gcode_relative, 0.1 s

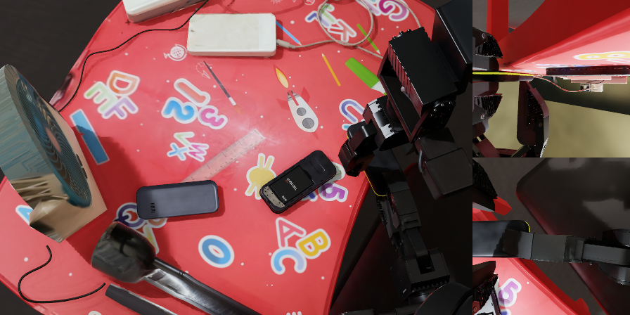R 158 -132 23, -2 0 -100, 62 79 -2, 63. L 137 -108 14, 70 -71 -1, 0 -1 100, 14. Camera 126 324 985, 20 -33 -92, -85 -52 0

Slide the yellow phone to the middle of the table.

T1 G91 G1 X3.0 Y3.4 Z9.5 A0.0 B-0.3 C3.1 S69.7
T2 G91 G1 X5.2 Y5.9 Z11.3 A1.0 B-0.9 C-2.0 S0.0
